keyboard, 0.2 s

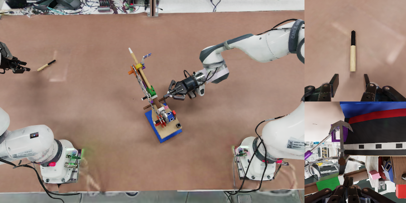R 68 891 353, -88 3 -47, 47 0 -88, 1. L -777 957 575, 37 88 31, 63 1 -78, 46. Camera 1042, -1 94 34, 100 1 0

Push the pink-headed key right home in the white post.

R> d3 f2 s9 x1 L> x1
